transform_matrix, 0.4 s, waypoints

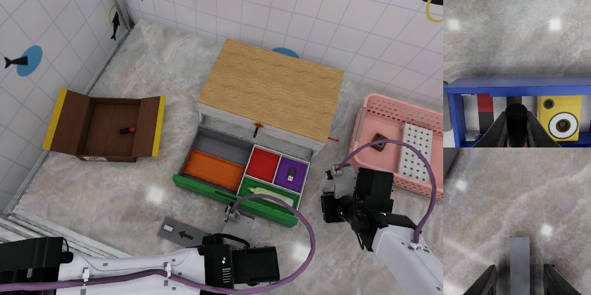R 394 -205 15, 37 20 -91, 47 -88 -1, 33. L 180 -5 49, 24 -4 -97, -1 -100 4, 13. Camera 144 0 753, 36 14 -92, 35 -94 0
right matrix: 0.802 0.467 0.372 0.394 0.421 -0.884 0.202 -0.205 0.424 -0.005 -0.906 0.015; gripper: 0.033
left matrix: 0.971 -0.007 0.239 0.180 0.002 -0.999 -0.037 -0.005 0.239 0.037 -0.970 0.049; gripper: 0.013

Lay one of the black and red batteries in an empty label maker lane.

right matrix: 0.797 0.476 0.371 0.393 0.428 -0.880 0.207 -0.205 0.425 -0.006 -0.905 0.015; gripper: 0.032
left matrix: 0.977 -0.008 0.213 0.176 -0.009 -1.000 0.005 -0.002 0.213 -0.006 -0.977 0.033; gripper: 0.000
